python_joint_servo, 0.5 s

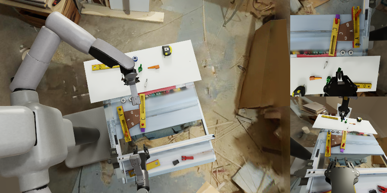R joints 80 70 -99 -94 49 -2 53, 416 -159 105, 11 78 -62, 99 -5 11, 33. L joints -111 40 123 -91 -33 40 -66, 449 200 101, 0 0 -100, -100 0 0, 13. Camera 460 -84 1135, 4 18 -98, 97 -23 0
right.servo_j([1.400, 1.225, -1.723, -1.648, 0.862, -0.043, 0.925])
right.gripper.move(0.033)
left.servo_j([-1.942, 0.705, 2.143, -1.592, -0.584, 0.702, -1.157])
left.gripper.move(0.013)

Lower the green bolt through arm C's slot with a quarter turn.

left.servo_j([-1.713, 0.367, 1.955, -1.340, -0.769, 1.028, -0.965])
left.gripper.move(0.000)
